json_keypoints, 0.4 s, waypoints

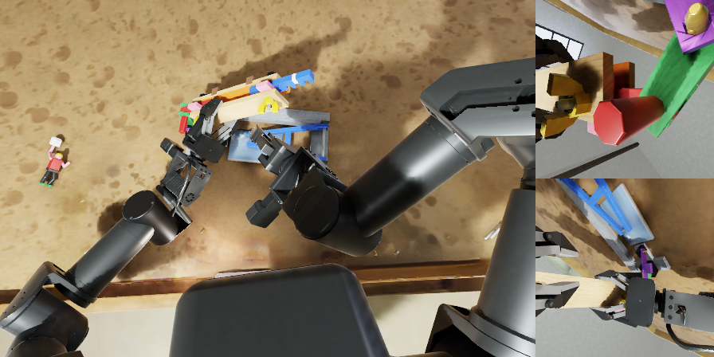R 444 -26 220, 80 33 -51, 18 67 72, 34. L 531 51 200, 75 -60 26, 12 53 84, 56. Camera 146 -2 848, 30 -4 -95, -11 -99 0
{"right": {"points": [348.8, -65.0, 280.7, 439.5, -43.9, 200.4, 449.3, -7.4, 239.1]}, "left": {"points": [440.1, 123.3, 167.8, 535.3, 71.1, 231.5, 525.8, 31.1, 167.6]}}

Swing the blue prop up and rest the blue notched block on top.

{"right": {"points": [369.3, -71.3, 247.3, 446.4, -80.8, 151.9, 459.9, -33.3, 173.3]}, "left": {"points": [440.0, 123.2, 167.6, 534.2, 67.1, 225.2, 526.6, 34.8, 173.4]}}
